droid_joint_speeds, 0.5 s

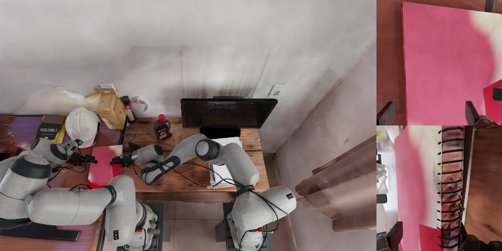R joints 21 97 54 -79 -45 188 49, 316 486 90, -7 86 -51, 3 -50 -86, 71. L joints -82 -37 139 -128 15 137 41, 308 623 132, 4 -38 -92, 8 -92 38, 89. Camera -120 7 1327, 51 1 -86, 0 -100 -1

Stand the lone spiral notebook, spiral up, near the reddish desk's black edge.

[-0.20, 0.04, 0.15, -0.21, -0.12, 0.08, -0.08, 0.98, 0.31, 0.31, -0.45, 0.22, -0.27, -0.64, 0.11, 0.00]
